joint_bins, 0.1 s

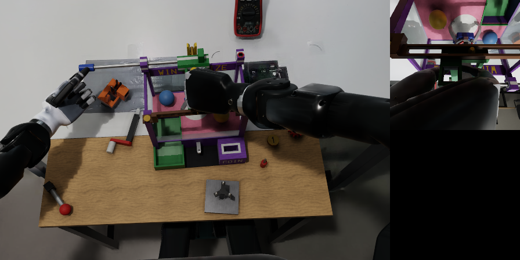R joints -107 -36 117 7 -33 0 -12, 534 -21 191, 59 1 -81, -3 100 -1, 15, tips -6 91 167, -6 133 176, -16 97 119, -34 98 119, -51 98 109. L joints -61 55 -72 20 -124 -1 5, 605 235 196, 52 -74 41, 70 10 -71, 15, tips -14 99 168, -14 141 176, 1 103 122, 22 107 121, 38 110 118. Camera 149 -7 872, 40 1 -92, -3 -100 -3

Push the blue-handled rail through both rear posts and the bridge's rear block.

128 128 128 128 128 128 128 0 128 128 128 128 128 128 128 128 128 128 128 128 128 128 128 128 127 128 127 128 127 129 0 128 128 128 128 128 128 128 128 128 128 128 128 128 128 128
